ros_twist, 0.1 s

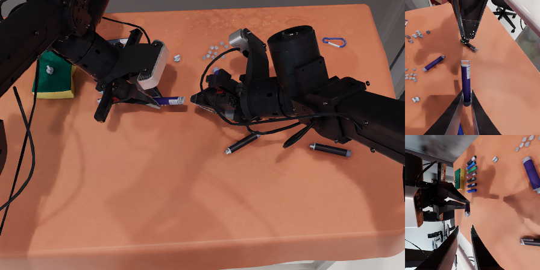R 355 -24 123, 27 79 -56, 3 -58 -81, 17. L 391 56 77, -24 -66 -71, -94 34 1, 12. Camera -31 -9 850, 42 -2 -91, -4 -100 0

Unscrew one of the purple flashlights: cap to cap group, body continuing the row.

right_twist: {linear: {x: 0.004, y: -0.004, z: -0.005}, angular: {x: 0.00, y: 0.00, z: 0.00}}
right_gripper: {position: 0.017}
left_twist: {linear: {x: -0.002, y: -0.004, z: -0.009}, angular: {x: 0.02, y: 0.02, z: 0.01}}
left_gripper: {position: 0.000}
